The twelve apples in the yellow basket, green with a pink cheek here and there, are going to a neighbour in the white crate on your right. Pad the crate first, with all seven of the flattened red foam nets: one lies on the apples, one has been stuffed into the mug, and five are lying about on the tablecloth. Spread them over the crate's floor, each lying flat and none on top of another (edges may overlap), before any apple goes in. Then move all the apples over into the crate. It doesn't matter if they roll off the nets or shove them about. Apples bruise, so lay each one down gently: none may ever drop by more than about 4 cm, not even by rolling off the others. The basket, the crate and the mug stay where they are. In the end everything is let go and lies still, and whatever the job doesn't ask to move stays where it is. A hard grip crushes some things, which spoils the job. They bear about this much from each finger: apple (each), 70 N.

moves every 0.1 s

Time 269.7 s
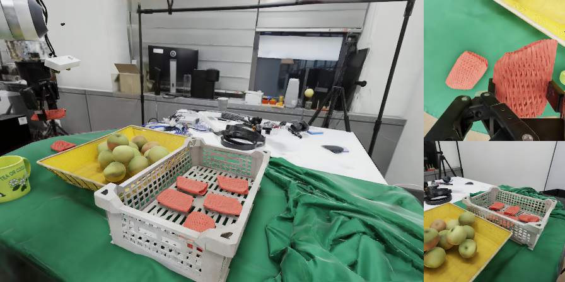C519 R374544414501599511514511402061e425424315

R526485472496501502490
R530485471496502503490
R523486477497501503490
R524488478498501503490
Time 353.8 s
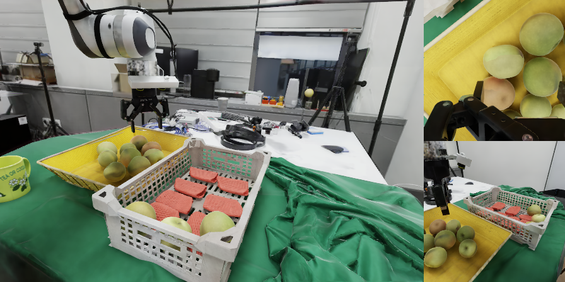C519 R451554416503600498416501445086e441426316

R475514537499504503500
R474515541499504503500
R478515534498503503500
R478518535498504502500
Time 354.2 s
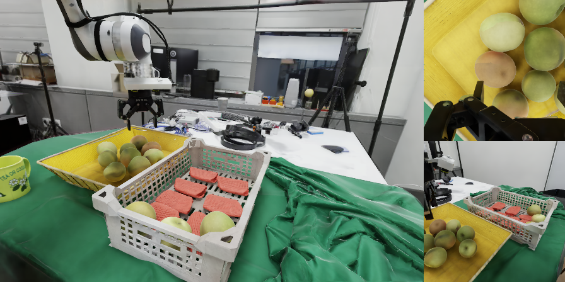C519 R443556427502600499415501448086e439433323

R479519534499504502500
R481519534499504502500
R483519530499503501500
R488516524498503501500
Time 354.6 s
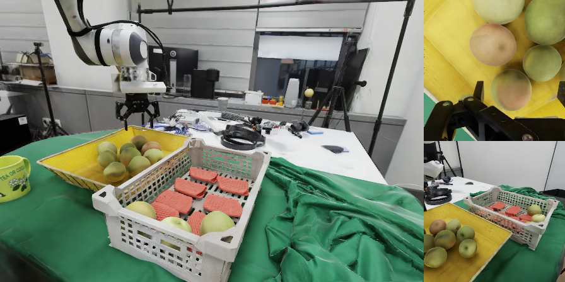C519 R437559436500600500413501451086e438440328

R490515520498503501500
R493514516
R494513514
R494512511
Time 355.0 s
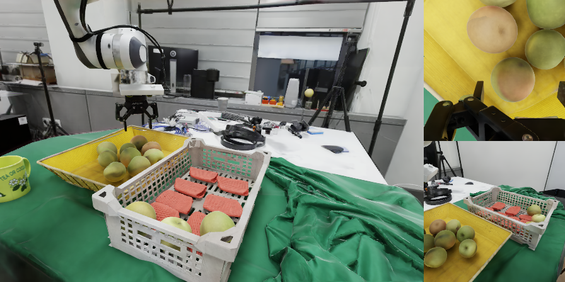C519 R435561440500600501412500452086e437445331

R494512510498502500500
R494511509
R495511508
R495511508
